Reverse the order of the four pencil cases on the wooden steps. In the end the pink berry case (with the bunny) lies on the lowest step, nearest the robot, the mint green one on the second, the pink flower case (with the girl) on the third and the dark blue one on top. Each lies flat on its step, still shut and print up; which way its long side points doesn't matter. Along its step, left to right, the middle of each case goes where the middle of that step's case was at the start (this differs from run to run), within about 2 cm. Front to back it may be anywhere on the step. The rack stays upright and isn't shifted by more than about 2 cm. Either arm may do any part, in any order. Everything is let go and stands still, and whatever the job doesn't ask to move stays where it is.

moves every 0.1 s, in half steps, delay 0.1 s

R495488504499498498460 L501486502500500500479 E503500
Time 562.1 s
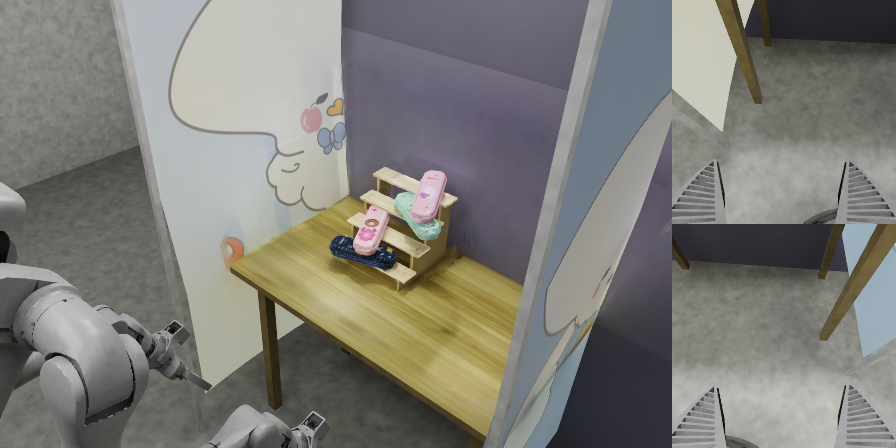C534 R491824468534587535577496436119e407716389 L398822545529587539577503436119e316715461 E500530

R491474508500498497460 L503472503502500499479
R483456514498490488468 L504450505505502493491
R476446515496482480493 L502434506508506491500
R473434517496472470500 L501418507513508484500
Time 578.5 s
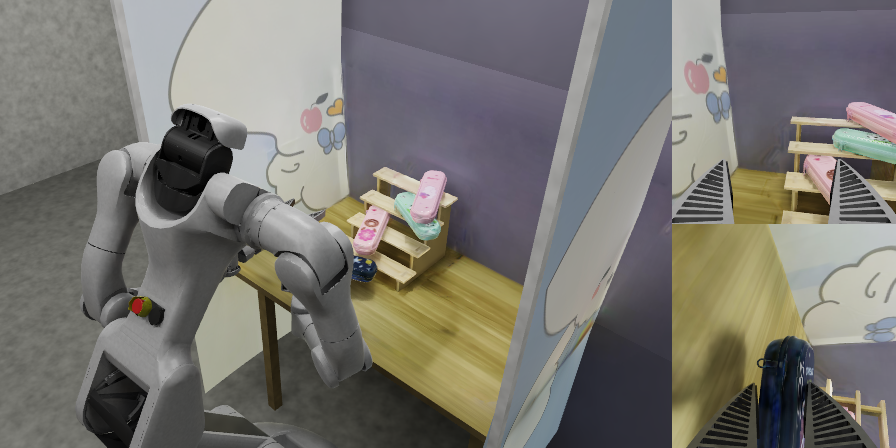C534 R490776614510535593503406534048e491717455 L478732627558509581582498442102e370708498 E500530

R512464451 L514500499
R547474441 L530500496
R583484434 L559502493
R600490433 L579506489
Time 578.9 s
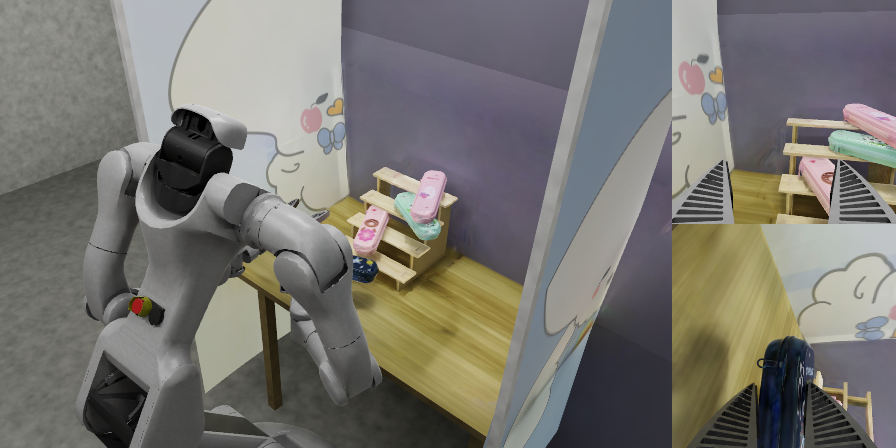C534 R493769604509534593503406534048e497716443 L483732626558508581582497442102e373709499 E500530

R613496430 L604506485
R619496431499502498490 L618506480
R623498433 L627504478e576524549
R622500434 L629504477e577520556
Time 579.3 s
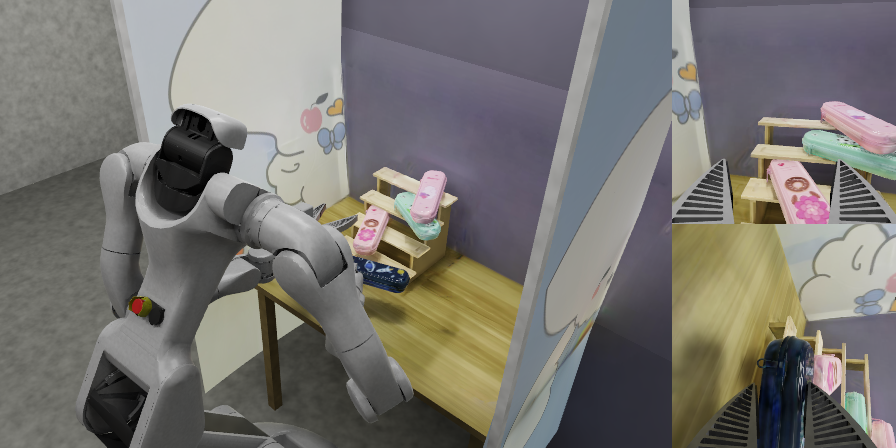C534 R515768592510535593504406535047e510711431 L505733621558509581582497442102e386714503 E500530

R622500434 L628504480
R620498432500502497490 L630502482
R605496439 L632498485
R591500444 L634494486e602492577
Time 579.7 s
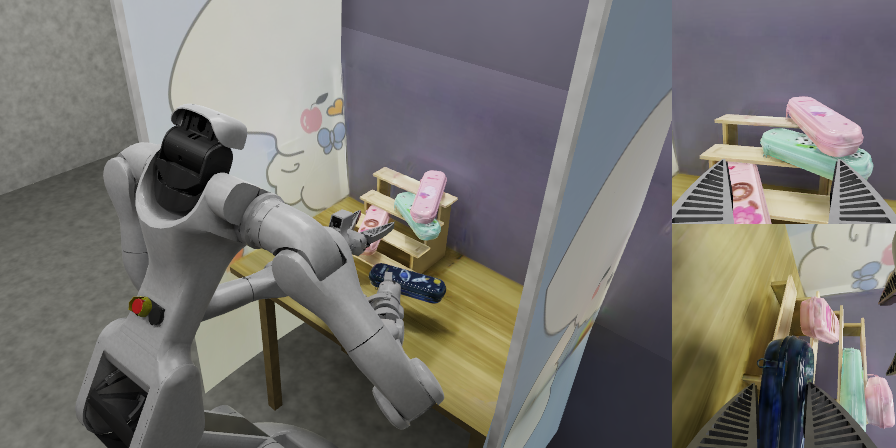C534 R536767581511534593504406534047e520704422 L528736616558510581582498442102e401716512 E500530

R565500460 L618492496e592486587
R547498472 L600492511
R523498484 L569490518
R512498493 L551488515
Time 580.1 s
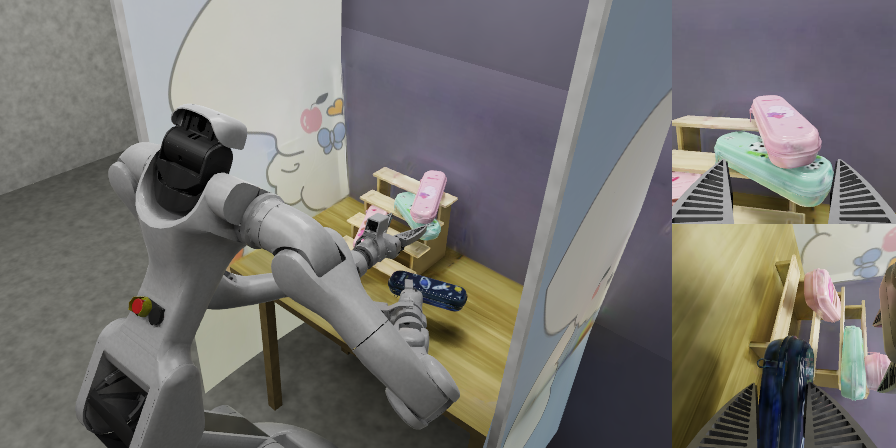C534 R550767573511535593503406535047e525698417 L553737615558509581582498442102e420714526 E500530

R506498498 L523492512e522488539
R506498498 L506494508e506494529
R506498498 L498496507
R504498499 L497500505
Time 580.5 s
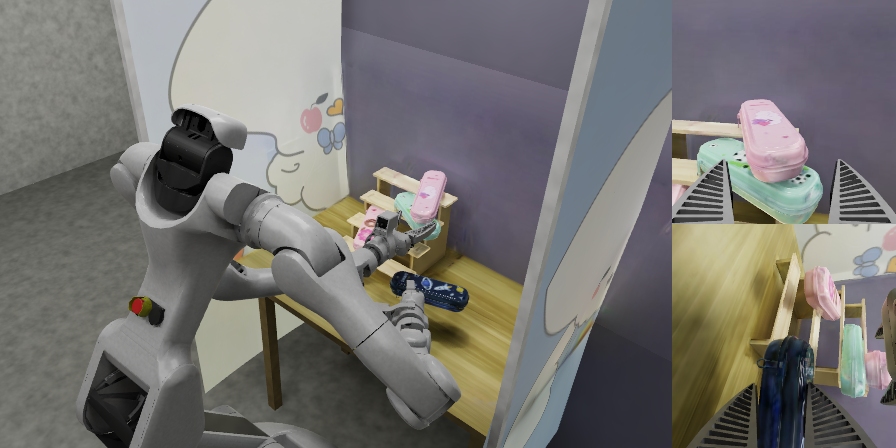C534 R551767572511535593503406535047e526697417 L558736616558509581581497442103e425711532 E500530

hold
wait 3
L506500513
L512498524
L519496533
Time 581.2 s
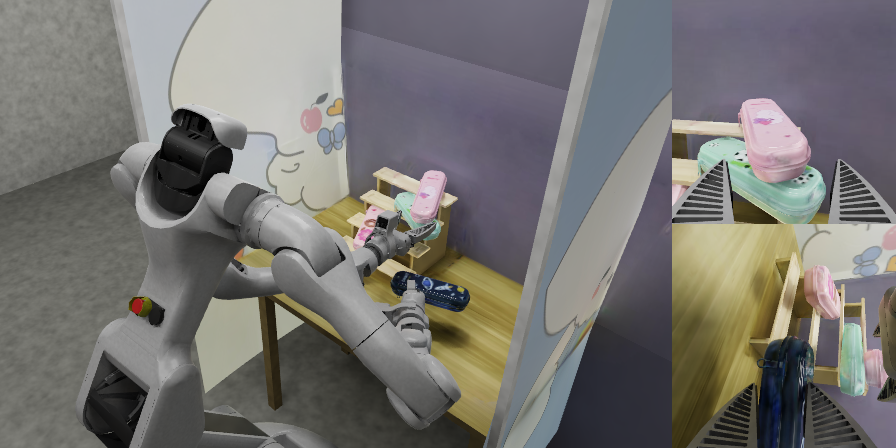C534 R551767572512535593503406535047e526697417 L558736618558509581582498442103e426711534 E500530

L525496537e532476551
L525494534e532474554
L518490534
L511492520504498499493
